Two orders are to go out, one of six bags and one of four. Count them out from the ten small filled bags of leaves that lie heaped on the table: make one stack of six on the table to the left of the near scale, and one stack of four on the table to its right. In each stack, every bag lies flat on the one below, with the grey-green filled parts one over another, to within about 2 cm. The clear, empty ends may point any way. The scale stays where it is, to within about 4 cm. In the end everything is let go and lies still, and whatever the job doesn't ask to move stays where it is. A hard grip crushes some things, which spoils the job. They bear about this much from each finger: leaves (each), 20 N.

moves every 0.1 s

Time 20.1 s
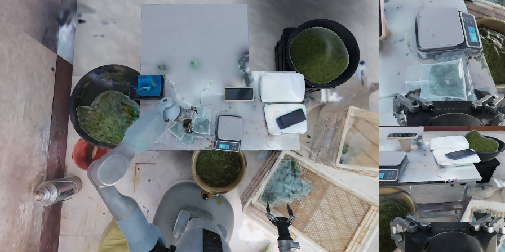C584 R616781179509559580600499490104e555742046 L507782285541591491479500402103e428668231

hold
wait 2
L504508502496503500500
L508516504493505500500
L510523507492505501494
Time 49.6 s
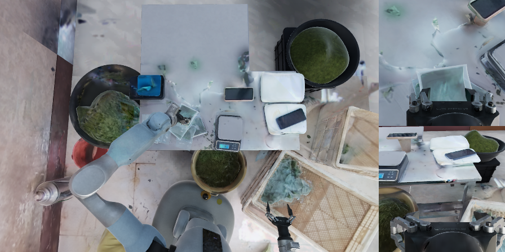C584 R616781179509559580600499490104e555742046 L490782296538589525574487434066e409670219

L449494476504529496500e465496466
L449494477504529496500e474494471
L445493481505529497500
L445494482505528497500
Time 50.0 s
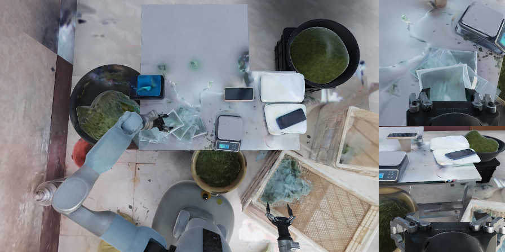C584 R616781179509559580600499490104e555742046 L470779284551585509534489407066e397671207

L445494482505528497500
L445494482505529497500
L446495484506527497500
L447495485505526497500e494510496
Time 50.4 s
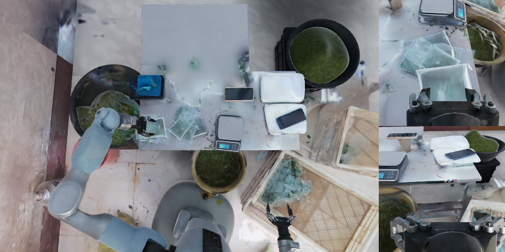C584 R616781179509559580600499490104e555742046 L449777275556582491490496401066e392674203

L460497488503519498500
L471498495503512499500
L486499497502506500500
L495500501
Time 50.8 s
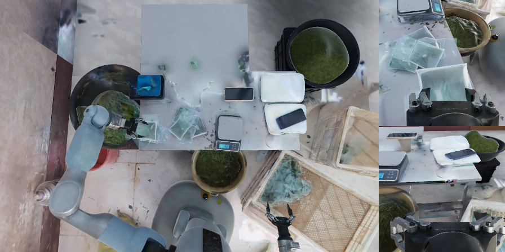C584 R616781179509559580600499490104e555742046 L439776272555582485474500403066e392676203

L500500500
hold
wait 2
L499508500
L498516500
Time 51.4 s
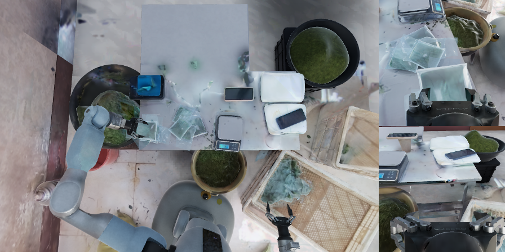C584 R616781179509559580600499490104e555742046 L440778273555582485474500403066e392676203

L497521500
L497522501
L498519500
L498516499
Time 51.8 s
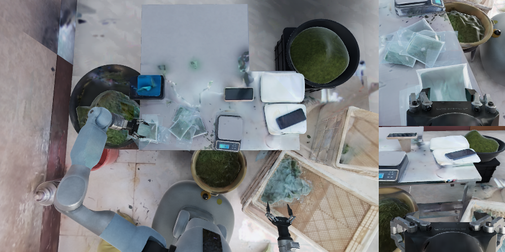C584 R616781179509559580600499490104e555742046 L439786272555582485474500403066e394678206

L499508501500500500525
L499502501500500500525
L500499501500500500518
L500499501500500500505
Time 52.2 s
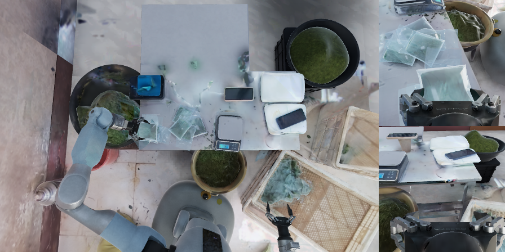C584 R616781179509559580600499490104e555742046 L439787272555582485474500403089e394678207

hold
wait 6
L500489500500500500506
L500477500500500500506
L508469501500496501513
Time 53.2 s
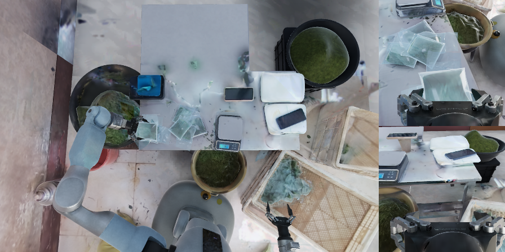C584 R616781179509559580600499490104e555742046 L439781273555582485476499403095e392677204

L514467500499491502510
L526482499499482504506
L534499499498473507500
L541508494497472507500
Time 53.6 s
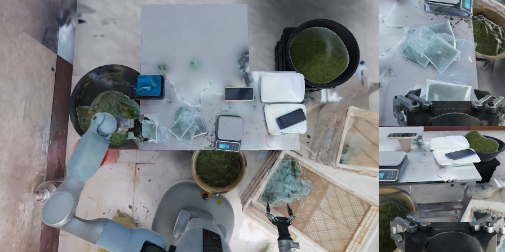C584 R616781179509559580600499490104e555742046 L447777274549587501510495401103e386678195

L543509495498473507500
L542511494497473507500
L541513493496472508500
L539515492496472509500
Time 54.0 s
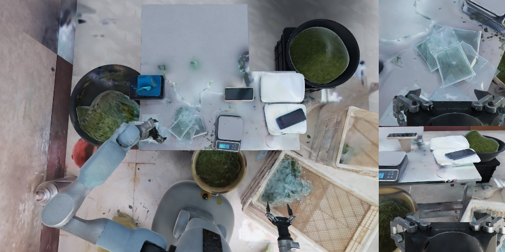C584 R616781179509559580600499490104e555742046 L463781275536592516553494415103e388677196

L538516491496473510500
L528517492497471511500e542461540
L526518489498470509500e543471539
L518515487508483498500e504499504
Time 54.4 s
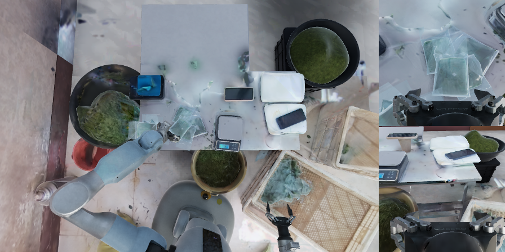C584 R616781179509559580600499490104e555742046 L474785276521594528580500440103e398665207

L509511488519498488500e464532468
L501510483515502487500
L502505486509502490500
L503500495505501495500
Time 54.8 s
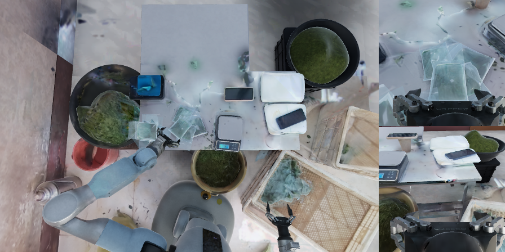C584 R616781179509559580600499490104e555742046 L475789272534582545580500439103e386677195

L502500497
L502498500
hold
hold
L504506505498500496500
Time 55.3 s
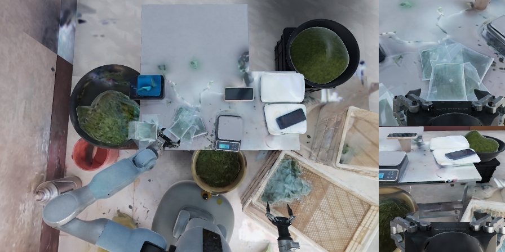C584 R616781179509559580600499490104e555742046 L476789272536582545579498439103e386678195

L507513510497500492500
L504521515496499492494
L505524515495499492494
L505523514497499496495
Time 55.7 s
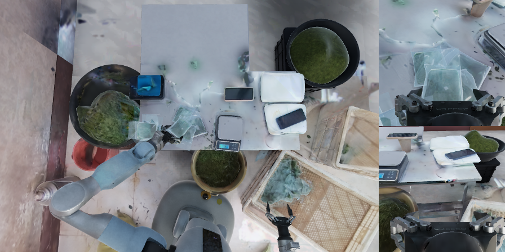C584 R616781179509559580600499490104e555742046 L480795277546579541579485440098e392676204

L504521512
L507519509
L507519509
L507519508
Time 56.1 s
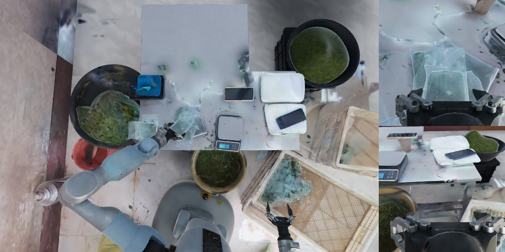C584 R616781179509559580600499490104e555742046 L484803281546579541579485441097e400676213

L507517507
L503510504500500500494
L500504502500500500494
L499501501500500500488
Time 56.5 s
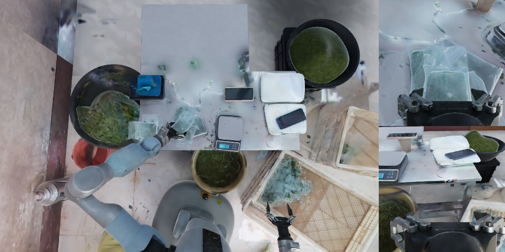C584 R616781179509559580600499490104e555742046 L485806282546579541579485441091e403678217

L499500500500500500488
L499500500500500500488
L499501500500500500488
L499500500500500500488
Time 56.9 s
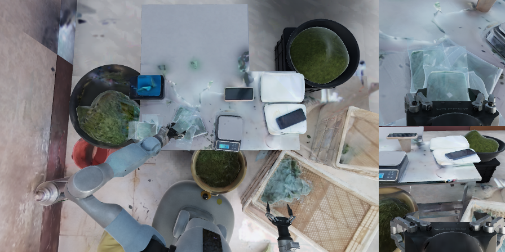C584 R616781179509559580600499490104e555742046 L485806282546579541579484441075e403678217

L499500500500500500488
L499500500500500500488
L500500500500500500488
L500500500500500500488
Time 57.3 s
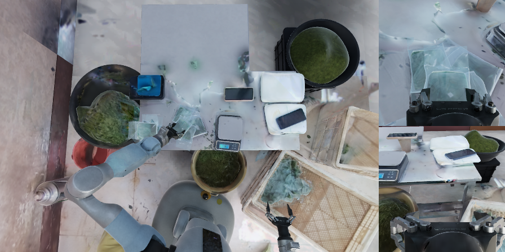C584 R616781179509559580600499490104e555742046 L485806282546579541579484441065e403678217

L500500500500500500488
L500500500500500500494
L500500500500500500494
L500500500500500500494
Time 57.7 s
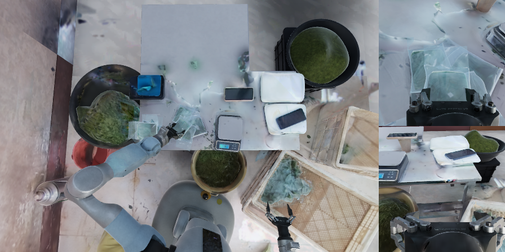C584 R616781179509559580600499490104e555742046 L485806282546579541579484441065e403677216

L500500500500500500504
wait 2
L500493500
L500485500
L503467500
L505455500
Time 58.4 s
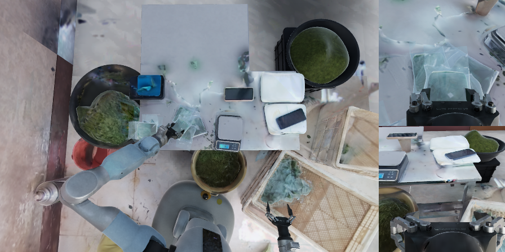C584 R616781179509559580600499490104e555742046 L484798282545580540579485441065e400675213

L521452500502503500500
L534456497502505500500
L554471492502509500500e519488516
L566485491502511501500e534490531
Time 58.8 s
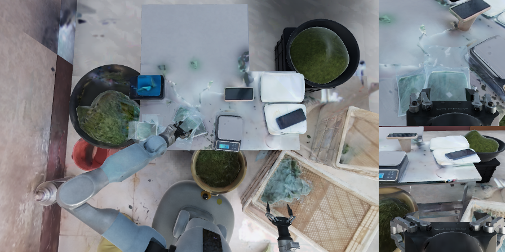C584 R616781179509559580600499490104e555742046 L500784281548579538574487434065e403669214

L573497487501512502500
L575500488502513502500
L575501490502513502500
L574501490502512502500
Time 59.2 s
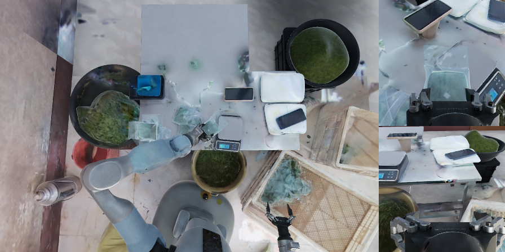C584 R616781179509559580600499490104e555742046 L531783276552580531561491421065e425666228

L574500491502511502500e553508526
L574500491502511502500e553511522
L575499492502511501500
L574499492502512501500
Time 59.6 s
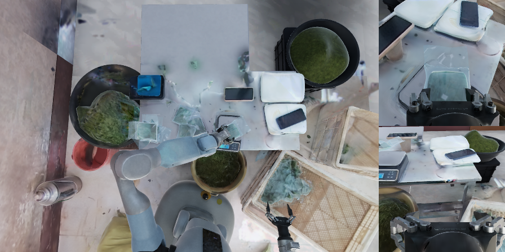C584 R616781179509559580600499490104e555742046 L561784272554581524547495412065e449669237

L574499493502512501500
L574499494502511501500
L572501494502511501500
L569504495503511502500e554524499
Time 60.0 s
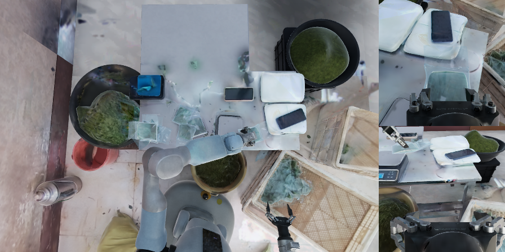C584 R616781179509559580600499490104e555742046 L591784267555582516530499405065e474674238

L550520498502507501500e541535500
L535535498500503499500
L514540500
L505533500
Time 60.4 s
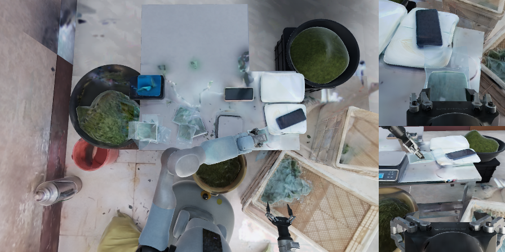C584 R616781179509559580600499490104e555742046 L603797266556582514525500403065e486686238

L500518503e499519501
L500506500e497512502
L502499500
hold
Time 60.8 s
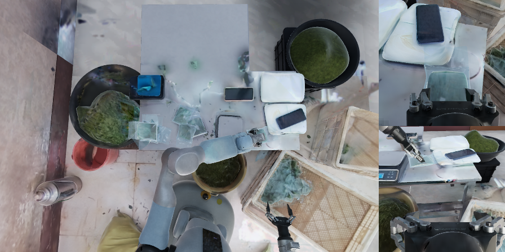C584 R616781179509559580600499490104e555742046 L603800267556582514526500403065e486690238

hold
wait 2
L501507500
L501515500
L500522498
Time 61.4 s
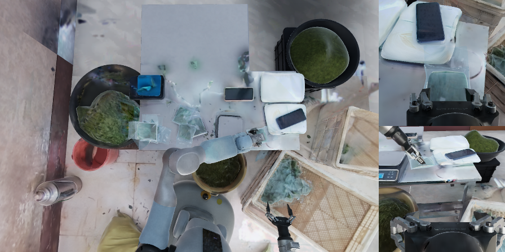C584 R616781179509559580600499490104e555742046 L603803267556582515526500403065e486693238

L499523499e500523500
L500520499e498523500
L501516499
L500508500500499500526
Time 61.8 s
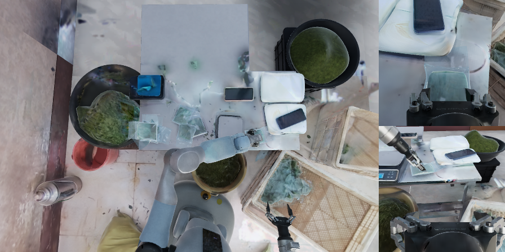C584 R616781179509559580600499490104e555742046 L603811267556582515526500403067e487700238

L501502500500500500526
L501499499500500500519
L501499499500500500505
hold
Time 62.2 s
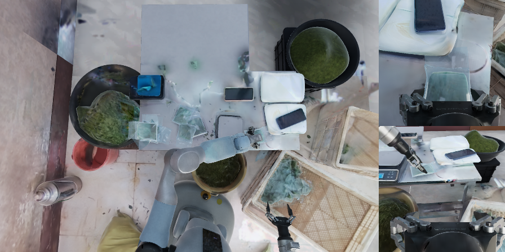C584 R616781179509559580600499490104e555742046 L603811267556582515526500403089e487699238

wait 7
L500489500
L500478500
L498457503500500499510
L496445503500500500510
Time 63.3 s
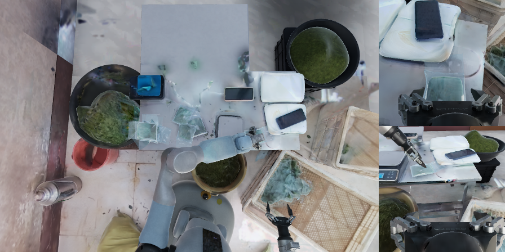C584 R616781179509559580600499490104e555742046 L602799266555582514526499403094e483693239

L485448506501498500511
L474459506501497499506e464475505
L452481509500495500500e452483505
L442493510500493500500
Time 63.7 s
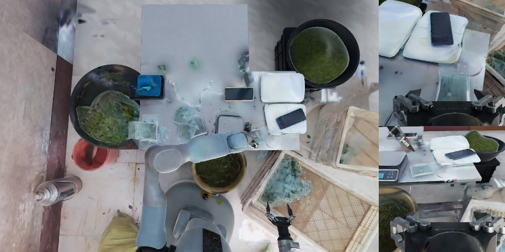C584 R616781179509559580600499490104e555742046 L588785271555582518532500405102e468683240

L433502510500492500500
L432504509500492500500
L431505510500492501500e448488492
L432504510500492500500e450488489
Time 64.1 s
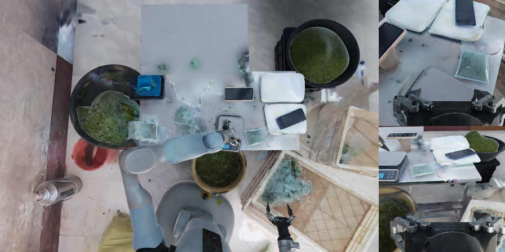C584 R616781179509559580600499490104e555742046 L560786276552581525544500410102e445679238

L430504512500492500500
L429505512500492501500
L432505512499492500500
L433506512499491500500
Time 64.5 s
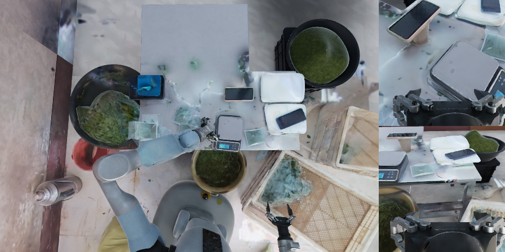C584 R616781179509559580600499490104e555742046 L532788282549582531554499416102e424678231

L431509513500491500500
L432509512500492500500
L431511513500491500500
L431511514500491500500
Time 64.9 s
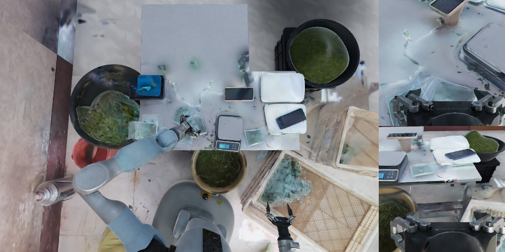C584 R616781179509559580600499490104e555742046 L504792287545582536564499423102e406680220

L433511512500492500500
L435510514500491501500
L451508512500493501500
L465506509500495500500
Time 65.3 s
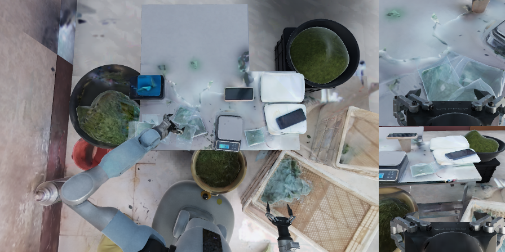C584 R616781179509559580600499490104e555742046 L482795291541582540571499429102e396682210

L482503505
L492501503
L499499502
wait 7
L503508505500501500496
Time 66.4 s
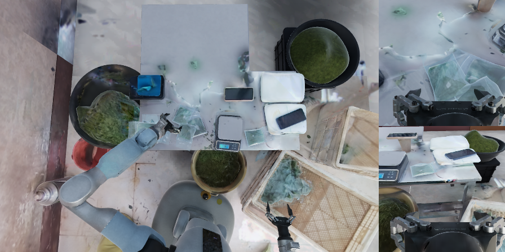C584 R616781179509559580600499490104e555742046 L479796293540582541572499430102e396683210

L507515511
L510524514500500501489
L511528516500500501491
L509526513500500500494
